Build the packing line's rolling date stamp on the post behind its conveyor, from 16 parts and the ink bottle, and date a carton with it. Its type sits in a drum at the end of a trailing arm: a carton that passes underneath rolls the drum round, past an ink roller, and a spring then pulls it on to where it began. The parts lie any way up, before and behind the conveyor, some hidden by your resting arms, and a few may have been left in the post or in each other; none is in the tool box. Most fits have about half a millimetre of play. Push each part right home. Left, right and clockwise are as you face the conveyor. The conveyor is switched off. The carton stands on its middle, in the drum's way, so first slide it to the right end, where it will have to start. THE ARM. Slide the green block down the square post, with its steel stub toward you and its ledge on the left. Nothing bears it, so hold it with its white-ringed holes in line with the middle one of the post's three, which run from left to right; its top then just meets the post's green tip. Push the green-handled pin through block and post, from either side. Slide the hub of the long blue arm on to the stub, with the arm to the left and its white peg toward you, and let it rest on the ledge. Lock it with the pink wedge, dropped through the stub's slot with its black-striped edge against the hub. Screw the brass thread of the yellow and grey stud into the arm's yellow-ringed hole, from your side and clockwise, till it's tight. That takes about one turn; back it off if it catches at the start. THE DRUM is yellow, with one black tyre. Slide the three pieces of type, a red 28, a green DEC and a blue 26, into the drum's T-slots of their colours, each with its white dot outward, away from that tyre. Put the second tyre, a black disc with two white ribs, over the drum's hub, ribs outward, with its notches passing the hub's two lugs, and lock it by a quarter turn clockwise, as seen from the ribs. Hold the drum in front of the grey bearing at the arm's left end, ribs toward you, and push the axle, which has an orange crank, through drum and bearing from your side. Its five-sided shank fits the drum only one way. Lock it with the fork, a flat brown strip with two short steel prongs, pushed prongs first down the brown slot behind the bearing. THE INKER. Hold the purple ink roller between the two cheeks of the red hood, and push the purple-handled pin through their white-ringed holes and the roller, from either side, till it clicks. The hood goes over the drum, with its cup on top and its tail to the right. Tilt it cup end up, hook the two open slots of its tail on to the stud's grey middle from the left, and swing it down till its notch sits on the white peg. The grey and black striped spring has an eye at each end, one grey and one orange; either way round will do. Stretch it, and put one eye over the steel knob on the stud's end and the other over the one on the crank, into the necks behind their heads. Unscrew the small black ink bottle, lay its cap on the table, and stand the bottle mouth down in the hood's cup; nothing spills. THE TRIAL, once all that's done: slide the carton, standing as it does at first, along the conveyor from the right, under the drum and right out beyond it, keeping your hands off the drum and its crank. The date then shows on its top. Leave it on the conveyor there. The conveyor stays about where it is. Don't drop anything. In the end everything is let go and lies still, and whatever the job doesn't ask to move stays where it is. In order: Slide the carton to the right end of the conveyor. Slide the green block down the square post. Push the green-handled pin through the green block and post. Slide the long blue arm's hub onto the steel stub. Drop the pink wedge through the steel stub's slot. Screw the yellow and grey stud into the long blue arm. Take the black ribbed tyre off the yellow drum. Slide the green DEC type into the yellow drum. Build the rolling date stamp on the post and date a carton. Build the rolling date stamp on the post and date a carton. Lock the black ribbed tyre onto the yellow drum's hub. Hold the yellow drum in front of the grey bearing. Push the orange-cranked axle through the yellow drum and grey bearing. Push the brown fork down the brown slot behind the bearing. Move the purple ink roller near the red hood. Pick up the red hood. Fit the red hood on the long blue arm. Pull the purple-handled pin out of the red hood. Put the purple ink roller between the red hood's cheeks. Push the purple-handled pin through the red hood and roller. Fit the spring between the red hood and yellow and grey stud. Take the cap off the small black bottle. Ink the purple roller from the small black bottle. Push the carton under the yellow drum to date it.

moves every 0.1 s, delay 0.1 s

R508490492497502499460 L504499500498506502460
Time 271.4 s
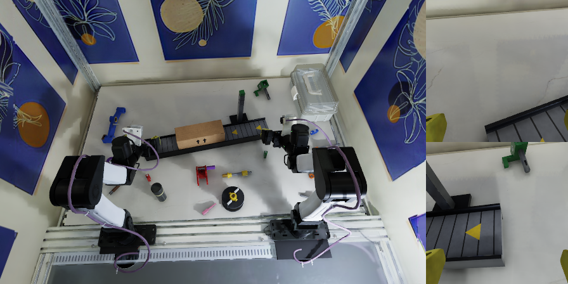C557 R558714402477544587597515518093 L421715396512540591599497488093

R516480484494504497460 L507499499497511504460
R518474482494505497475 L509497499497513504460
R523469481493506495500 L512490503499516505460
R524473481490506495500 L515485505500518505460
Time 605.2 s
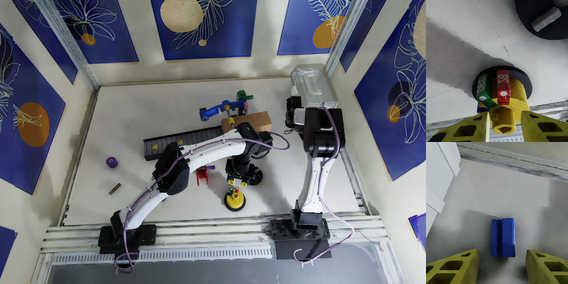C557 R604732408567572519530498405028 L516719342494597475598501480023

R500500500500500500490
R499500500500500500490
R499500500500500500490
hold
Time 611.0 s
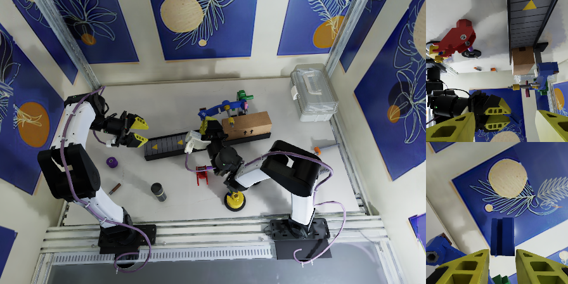C557 R487673386470480593546411496019 L436682375579561511489496599046

R455502482507478490490
R453505480507477489490
R451508479507477488490
R456507480506478490490
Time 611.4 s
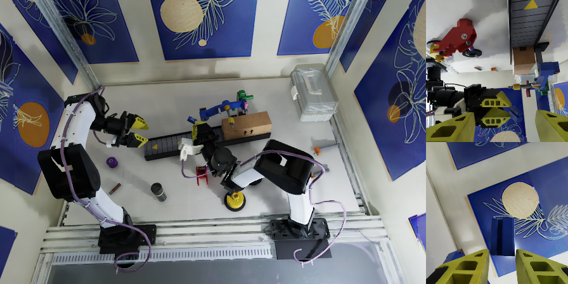C557 R477678384455483588535406499019 L437682375579560511489497599046

R455510479506478489490
R458511478506478490490
R458511479506479491490
R466507480505482494490
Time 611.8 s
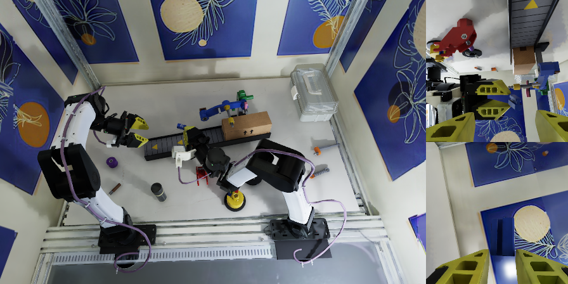C557 R467684382442487580522403501019 L437682375579560510489497599046

R470504480505483495490
R473500481505485497490
R475499482504485498490
R476500482504486498490
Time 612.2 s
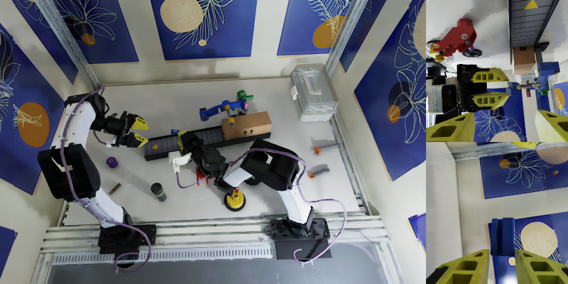C557 R461689381435491575514401501019 L437682375579560510489497599046

R479499483503487499490
R480498483504488499490
R481497483503488500490
R481497483503488500490
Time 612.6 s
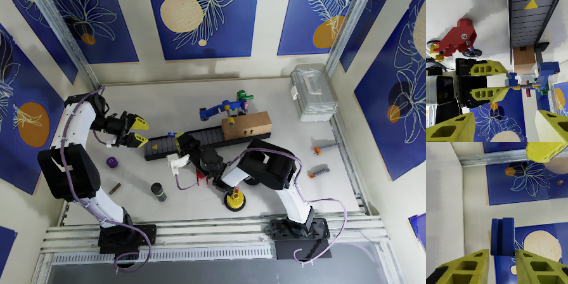C557 R458692380431493572510401501019 L437682375579560510489497599046

R481496484503488500490
R483494484503489501490
R486493485503490502490
R488492485503491503490
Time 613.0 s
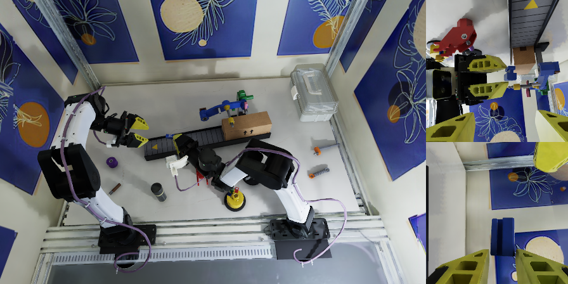C557 R457694380429495570508400500019 L437682375579560510489497599046

R488491485503491503490
R488490485503491503490
R489488485503491504490
R490488487502492504490
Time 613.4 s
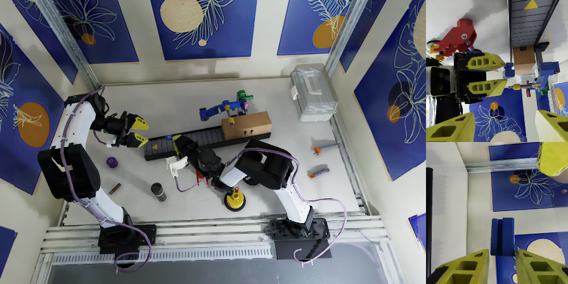C557 R456694379427495569507400500019 L437682375579560510489497599046

R493488491502495504490
R497489495502497504490
R500490499502499503490
R501493500
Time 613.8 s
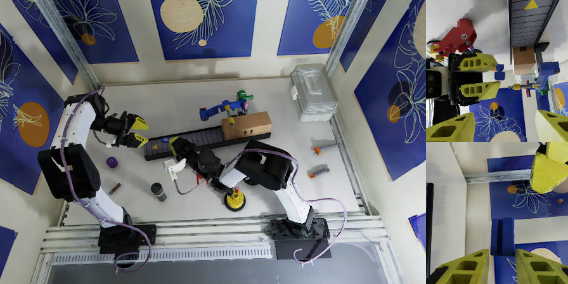C557 R453693376424493564508400500019 L437682375579561510490497599046

R502496501
R502497502
R502498502
R502498502
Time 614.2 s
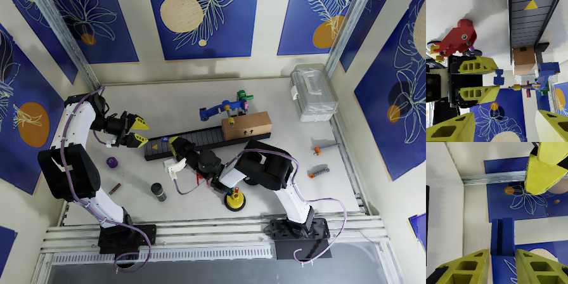C557 R453692375423492564510400499019 L437682375579561510490496599046

R501499501
R501499501
R501499501
R501499501
R501499501
R501499501
R501499501
hold
L510506500501499500500
L517511499502498500500
L519513499503498500500
L516510502504496500500
L513505506506495500500
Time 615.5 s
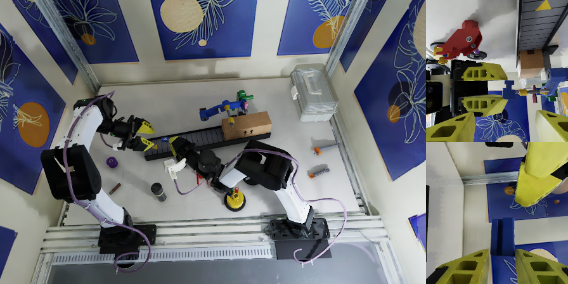C557 R453692375423492564510400499019 L442687373579561507492499600046

L512504507506495500500
L510504506505496500500
L506500506505496500500
L504500506505496500500
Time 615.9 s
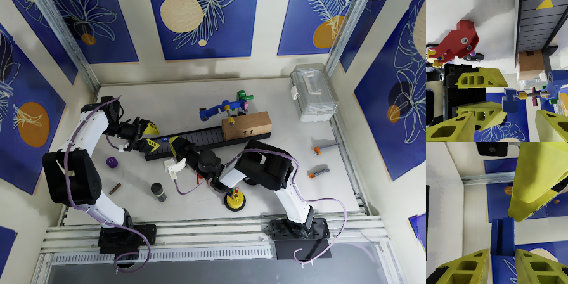C557 R453692375423492564510400499019 L446689374579561510490497599046

L505500504504497500500
L506501503504497500500
L507502503504498500500
L505502503504497500500
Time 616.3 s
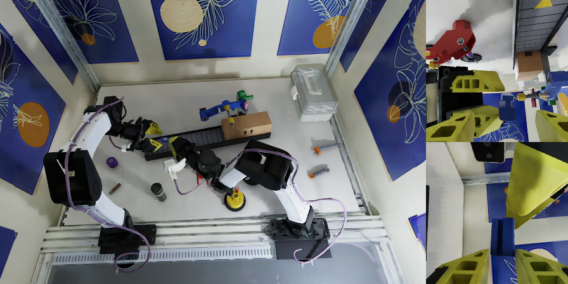C557 R453692375423492564510400499019 L448691375578561511489496599046

L503499503504497500500
L501497503504497500500
L500496503504498500500
L499496502504498500500
